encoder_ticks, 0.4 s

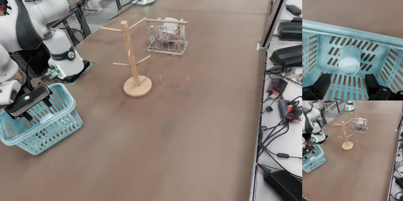R joints -30 -4 -26 -145 -13 131 -30, 202 -351 134, -21 6 -98, -27 -96 0, 63. Camera 840 -536 643, -36 56 -75, 90 41 -12
1712,1998,1747,399,1898,3536,1711,63

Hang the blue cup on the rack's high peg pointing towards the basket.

1708,2015,1742,385,1908,3573,1698,63
